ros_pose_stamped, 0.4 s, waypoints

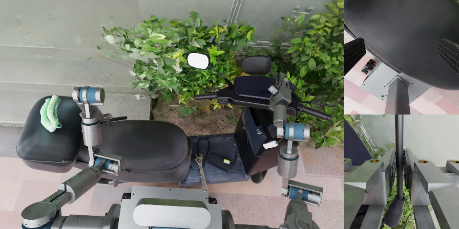R 701 -496 1141, 93 -28 -25, 15 -34 93, 9. L 460 369 915, 1 0 -100, 66 -75 0, 92. Camera 18 3 1984, 47 1 -89, 5 -100 2
right_pose: {position: {x: 0.7013, y: -0.4958, z: 1.1407}, orientation: {x: 0.696, y: 0.375, z: 0.432, w: 0.434}}
right_gripper: {position: 0.0088}
left_pose: {position: {x: 0.4596, y: 0.3689, z: 0.9146}, orientation: {x: 0.936, y: 0.353, z: 0.004, w: 0.001}}
left_gripper: {position: 0.0924}

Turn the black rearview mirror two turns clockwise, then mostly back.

right_pose: {position: {x: 0.7386, y: -0.5216, z: 1.1272}, orientation: {x: 0.765, y: 0.332, z: 0.396, w: 0.384}}
right_gripper: {position: 0.0036}
left_pose: {position: {x: 0.4594, y: 0.3689, z: 0.9146}, orientation: {x: 0.936, y: 0.353, z: 0.004, w: 0.001}}
